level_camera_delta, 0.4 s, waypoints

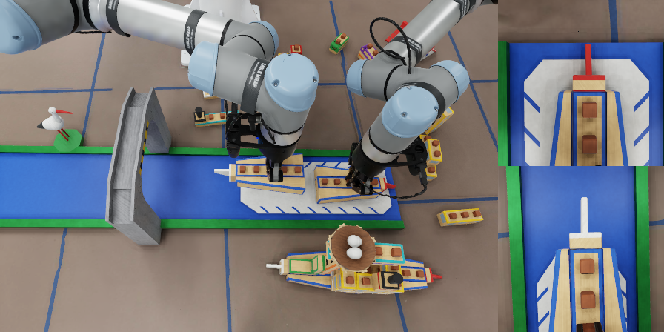R 81 662 306, 1 100 2, 0 -2 100, 14. L 290 730 306, 1 100 0, 0 0 -100, 14. Camera 791, 4 91 42, 100 -5 0

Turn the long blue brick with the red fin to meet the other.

R506502500500500500487 L500500500500500500516
